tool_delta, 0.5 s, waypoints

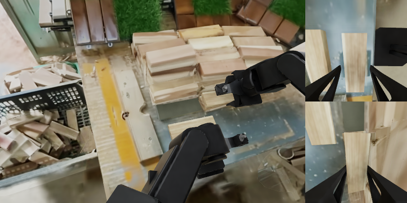R 306 542 306, -17 97 16, -21 -20 96, 48. L 203 567 123, 19 98 5, 25 0 -97, 72. Camera 583, 11 89 45, 99 -12 0

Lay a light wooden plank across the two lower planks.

R508497479500500500487 L503501468500500500501
